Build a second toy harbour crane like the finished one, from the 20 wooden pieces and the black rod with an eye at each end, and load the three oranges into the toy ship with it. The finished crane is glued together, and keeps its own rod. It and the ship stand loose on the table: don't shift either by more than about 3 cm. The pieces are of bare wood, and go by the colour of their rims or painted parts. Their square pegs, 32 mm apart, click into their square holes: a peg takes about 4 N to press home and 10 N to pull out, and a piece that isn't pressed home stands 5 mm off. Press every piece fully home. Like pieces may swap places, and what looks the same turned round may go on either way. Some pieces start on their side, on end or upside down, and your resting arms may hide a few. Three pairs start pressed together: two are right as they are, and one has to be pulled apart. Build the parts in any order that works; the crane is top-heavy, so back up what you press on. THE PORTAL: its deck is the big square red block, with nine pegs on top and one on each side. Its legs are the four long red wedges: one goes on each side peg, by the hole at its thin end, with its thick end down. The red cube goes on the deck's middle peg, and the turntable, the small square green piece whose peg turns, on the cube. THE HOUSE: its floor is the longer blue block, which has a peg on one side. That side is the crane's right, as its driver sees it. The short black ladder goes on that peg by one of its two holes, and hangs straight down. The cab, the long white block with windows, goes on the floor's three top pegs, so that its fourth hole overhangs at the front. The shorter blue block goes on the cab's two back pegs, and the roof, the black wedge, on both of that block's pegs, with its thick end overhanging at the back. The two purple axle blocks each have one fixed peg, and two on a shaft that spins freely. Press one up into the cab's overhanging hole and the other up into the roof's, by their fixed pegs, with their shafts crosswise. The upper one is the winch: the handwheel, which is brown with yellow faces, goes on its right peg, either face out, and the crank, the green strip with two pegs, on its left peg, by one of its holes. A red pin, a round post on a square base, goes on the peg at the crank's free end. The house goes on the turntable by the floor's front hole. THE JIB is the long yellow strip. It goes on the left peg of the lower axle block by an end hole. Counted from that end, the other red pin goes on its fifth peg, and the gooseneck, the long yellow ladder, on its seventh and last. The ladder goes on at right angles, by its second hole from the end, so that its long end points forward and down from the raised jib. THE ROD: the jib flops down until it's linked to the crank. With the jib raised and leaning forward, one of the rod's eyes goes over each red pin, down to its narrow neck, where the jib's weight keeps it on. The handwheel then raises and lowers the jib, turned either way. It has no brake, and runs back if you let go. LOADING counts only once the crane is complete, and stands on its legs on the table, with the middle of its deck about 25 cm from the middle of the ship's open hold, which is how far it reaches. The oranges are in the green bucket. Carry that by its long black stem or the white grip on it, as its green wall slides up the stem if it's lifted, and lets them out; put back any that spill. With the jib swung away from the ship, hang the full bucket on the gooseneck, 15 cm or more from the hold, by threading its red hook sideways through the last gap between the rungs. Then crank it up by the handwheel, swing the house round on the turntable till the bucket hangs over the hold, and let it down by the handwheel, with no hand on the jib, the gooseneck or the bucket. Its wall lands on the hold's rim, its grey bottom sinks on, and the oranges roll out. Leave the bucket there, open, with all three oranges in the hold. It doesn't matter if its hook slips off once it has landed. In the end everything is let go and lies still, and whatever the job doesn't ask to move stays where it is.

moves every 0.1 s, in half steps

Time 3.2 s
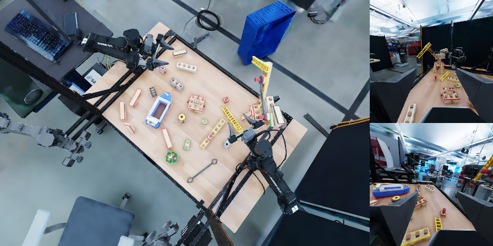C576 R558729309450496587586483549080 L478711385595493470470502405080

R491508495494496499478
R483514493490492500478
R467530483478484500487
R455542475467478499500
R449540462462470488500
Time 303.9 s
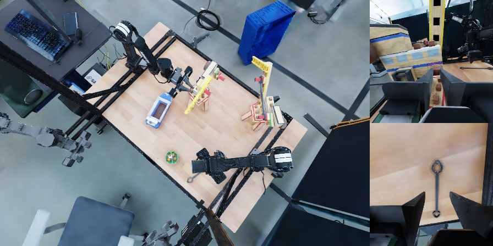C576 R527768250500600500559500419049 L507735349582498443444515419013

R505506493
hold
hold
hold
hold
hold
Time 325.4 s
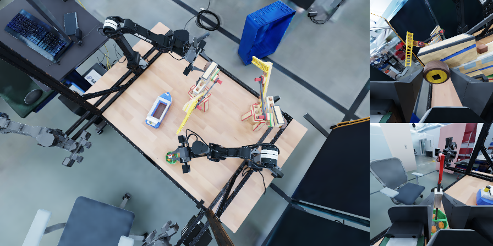C576 R473746262404525487487500599014 L525719375586521454450551430052

R500500500500500500487 L500500500500500500460
R500500500500500500487 L500500502500500500460
R500500500500500500487 L500500500500500500460
hold
hold
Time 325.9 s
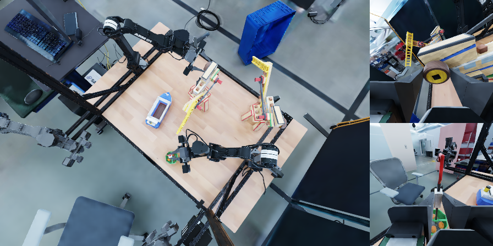C576 R473746262404525487487500599014 L525719375586521454450551430052

hold
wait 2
R500492500
R500486500
R504472497500504498490
R509462494500506498490
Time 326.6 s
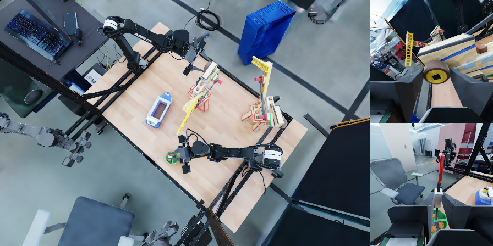C576 R474743262404526489488500599014 L525719375586521454450551430052

R525448490499512496490
R539442488497516494490
R557444489497524492490
R571448490497528492490
R585458496499530494490
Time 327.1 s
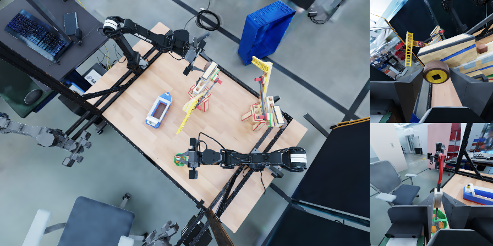C576 R487729259405531505506502600014 L525719375586521454450551430052

R592466503499530496490
R593474513501530496490
R594480519502532498490
R586486531502534500490
R577492540502536502490
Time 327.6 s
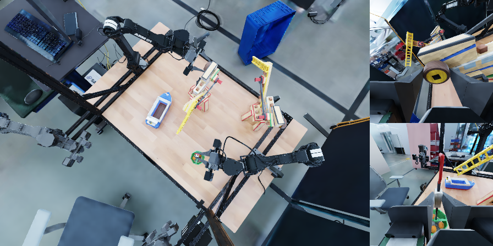C576 R509723264411532532533500594014 L525719375586521454450551430052

R548498547505534503490
R521504545505530505490
R485512547503526506490
R461518545503524504490
R441528546501518504490
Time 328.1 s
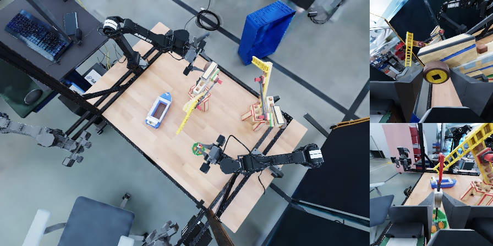C576 R509726275420528553555498583014 L525719375586521454450551430052

R431534548501512504490
R435540549502508502490
R440544544
R455538538502502502490
R467532532
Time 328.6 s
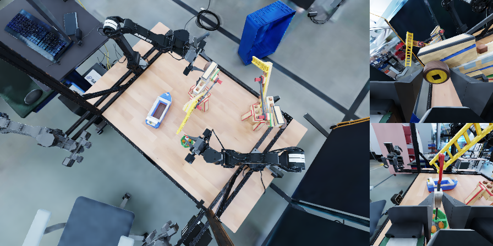C576 R494736286423527558559498580014 L525719375586521454450551430052

R479520518
R488514512
R495506505
hold
hold
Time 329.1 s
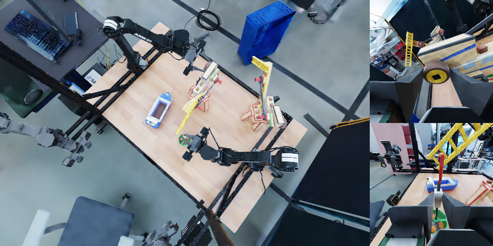C576 R492739288423526558559499580014 L525719375586521454450551430052

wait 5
R503500504504502497490
R503500506509502492490
R504498514518502487490
R505496519525500482490
R508496525529500479490
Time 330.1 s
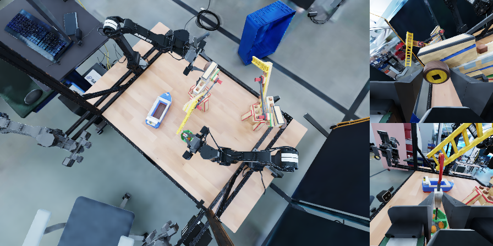C576 R493739291426526561559481579014 L525719375586521454450551430051

R508496525529500479490
R507496517522500484490
R504498512515500490490
R501498506508500497490
hold
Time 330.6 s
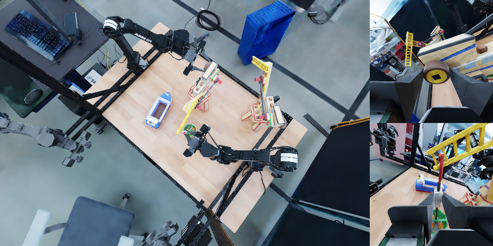C576 R494738294428524565556465575014 L525719375586521454450551430051

hold
hold
hold
hold
hold
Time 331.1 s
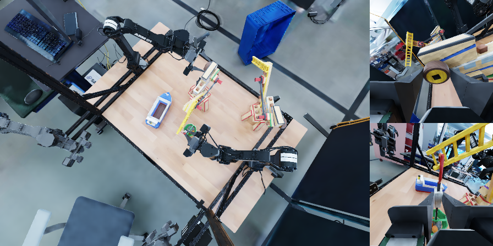C576 R494738294428524565556465575014 L525719375586521454450551430051

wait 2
R500500500
R499500504
R497500505
R495500507500502498490
R491500508
R489500508
